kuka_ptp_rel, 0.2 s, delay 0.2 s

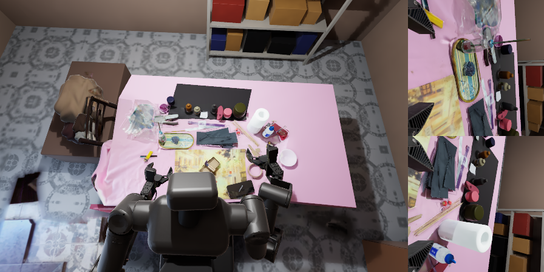R joints 26 -11 -31 -155 -3 71 42, 371 -326 249, 78 23 -58, 27 -96 -1, 108. L joints 59 17 2 -143 10 25 2, 264 214 121, 80 -15 -58, -18 -98 1, 108. Camera 45 -43 1295, 33 2 -94, 6 -100 0

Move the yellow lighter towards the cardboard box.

L: PTP_REL {A1 -2.50, A2 6.51, A3 3.03, A4 -0.68, A5 -0.27, A6 6.08, A7 -4.38}
L: GRIP(101.7)
